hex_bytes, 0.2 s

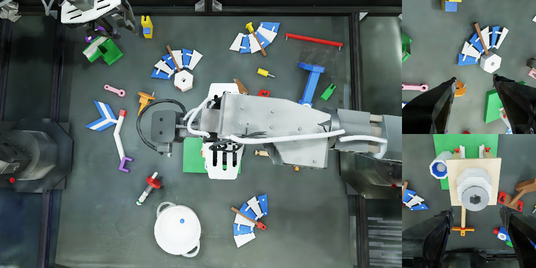R 36 482 41, 0 100 -1, 3 1 100, 52. L -182 535 283, 39 92 1, 92 -39 3, 43. Camera 694, -2 100 9, 100 2 0

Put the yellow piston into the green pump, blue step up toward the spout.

8008008008008008002228A17DF8C3911971882495
